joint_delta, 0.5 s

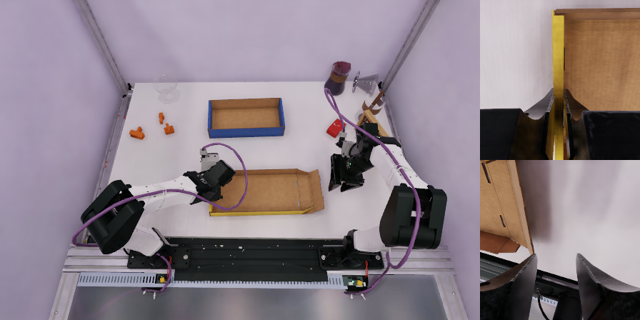R joints -5 80 53 -57 -17 -6, 217 -280 76, 12 29 -95, 5 -96 -29, 42. L joints -47 81 39 -26 -26 -44, 221 149 22, 56 5 -83, 3 -100 -3, 8. Camera -179 25 966, 49 2 -87, 1 -100 -2

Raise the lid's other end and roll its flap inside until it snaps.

R494501525535524509501 L496506499508495478492
